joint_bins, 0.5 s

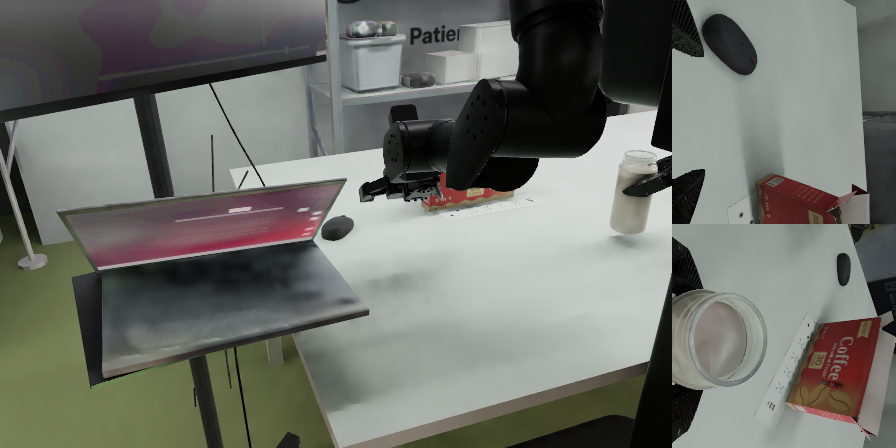R joints 47 -44 7 -106 -18 -10 15, 228 -231 114, 61 55 -58, 66 -75 -2, 70. L joints 30 10 0 -113 5 23 -5, 381 230 112, 81 -13 -58, -16 -99 0, 95. Camera -593 638 542, 87 -25 -42, -30 -95 -5

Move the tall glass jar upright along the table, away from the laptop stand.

129 126 122 143 122 114 136 140 128 128 128 128 128 128 128 255
